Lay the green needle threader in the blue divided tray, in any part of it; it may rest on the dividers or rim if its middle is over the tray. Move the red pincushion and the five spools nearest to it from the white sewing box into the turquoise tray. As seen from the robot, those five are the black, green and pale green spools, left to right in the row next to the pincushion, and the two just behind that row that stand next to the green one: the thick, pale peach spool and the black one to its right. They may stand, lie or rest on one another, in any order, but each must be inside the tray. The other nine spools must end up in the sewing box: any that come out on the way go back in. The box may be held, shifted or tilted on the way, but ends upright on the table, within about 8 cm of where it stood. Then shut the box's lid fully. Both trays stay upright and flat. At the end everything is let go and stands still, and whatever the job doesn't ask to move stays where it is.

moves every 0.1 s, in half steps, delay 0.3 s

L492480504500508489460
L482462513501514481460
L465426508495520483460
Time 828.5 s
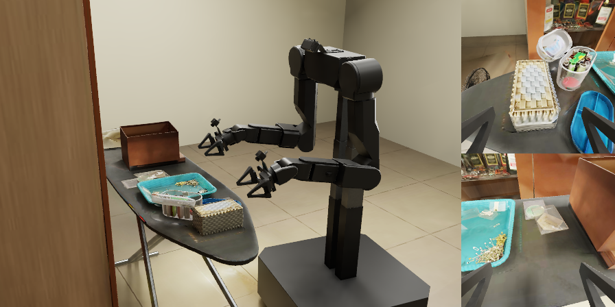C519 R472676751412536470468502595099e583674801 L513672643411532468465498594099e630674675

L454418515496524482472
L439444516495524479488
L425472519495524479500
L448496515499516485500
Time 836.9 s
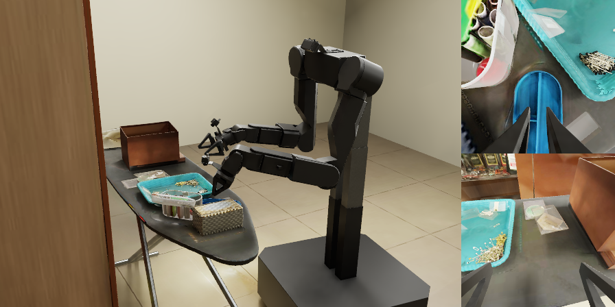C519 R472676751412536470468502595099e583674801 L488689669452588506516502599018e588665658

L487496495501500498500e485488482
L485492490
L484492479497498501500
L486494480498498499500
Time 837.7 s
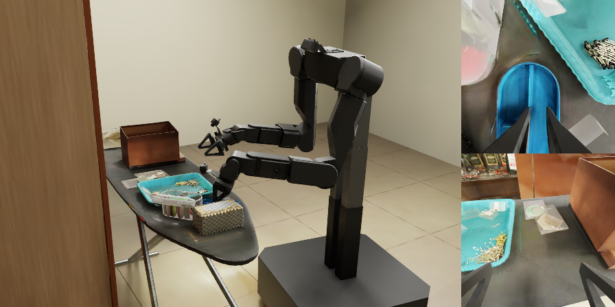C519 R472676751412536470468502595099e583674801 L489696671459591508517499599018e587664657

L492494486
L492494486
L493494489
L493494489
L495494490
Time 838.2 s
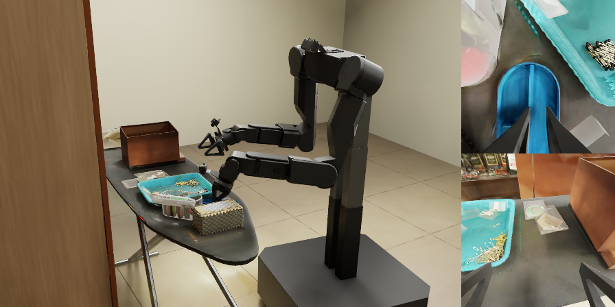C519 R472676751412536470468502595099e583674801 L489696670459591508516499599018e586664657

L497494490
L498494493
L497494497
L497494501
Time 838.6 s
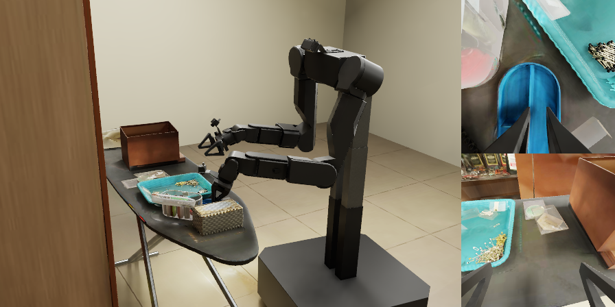C519 R472676751412536470468502595099e583674801 L488696669460591507516499599018e586663657

L498494499
L498494499
L497494501
L497494501
L497496501
hold
L500480500499500504518
L502462501498502506518
L504432500496502522510
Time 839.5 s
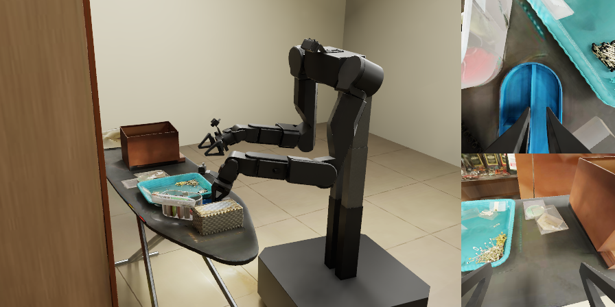C519 R472676751412536470468502595099e583674801 L488696669460591507516499599018e586663656

L508418496496500535500
L510422497496500535500
L511440493495500530500
L481466482497502509500
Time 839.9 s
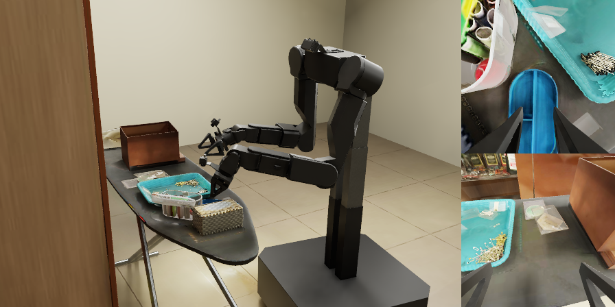C519 R472676751412536470468502595099e583674801 L487686669451587506517503598034e587663655

L457490473499502491500
L450500475502500488500
L444502477502500488500e438460477
L444518479502502482500e435454480
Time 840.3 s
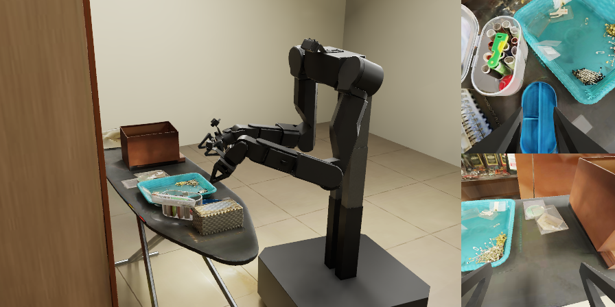C519 R472676751412536470468502595099e583674801 L485675667439579505519508598034e589663653

L443522477499502480500
L440514478502502484500
L443520487504504482500
L443522492504502482500
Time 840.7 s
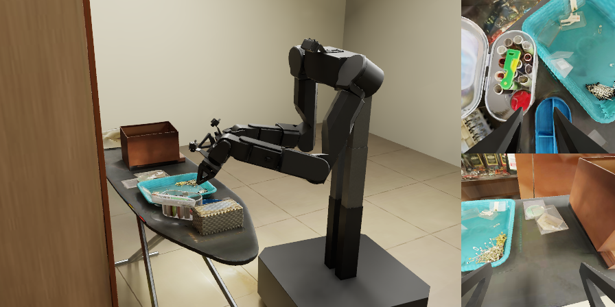C519 R472676751412536470468502595099e583674801 L474674661446584506520506598034e576654649

L467516498502502488500
L478524502502502488500
L477528504503502491500
L475524504503502491500
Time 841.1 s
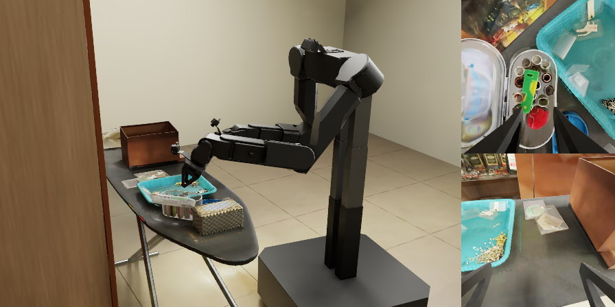C519 R472676751412536470468502595099e583674801 L462673656453588507522504598034e563643647

L478516502501502492500
L487516506501502492500
L496522511502502494500
L498526512
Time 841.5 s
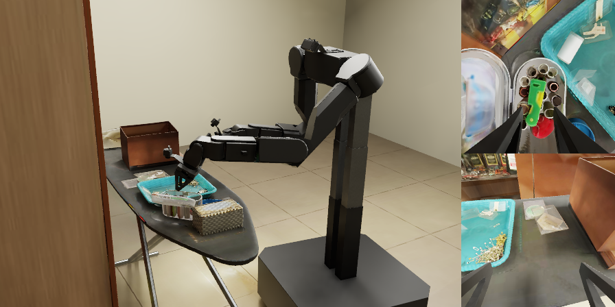C519 R472676751412536470468502595099e583674801 L457676654457590509523502597034e557638647

L500528511
L498524512500502496500
L496520511
L496514511
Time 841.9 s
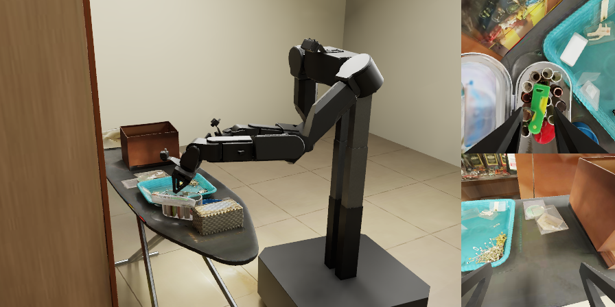C519 R472676751412536470468502595099e583674801 L456679654458590510523500597034e555635647

L500512511
L500510511
L500508513
L500508513
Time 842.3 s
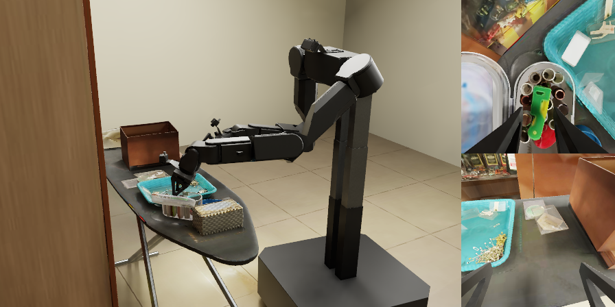C519 R472676751412536470468502595099e583674801 L455681654459591510523500597034e554634647

L500506513
L498504510
L501504503
L500502500
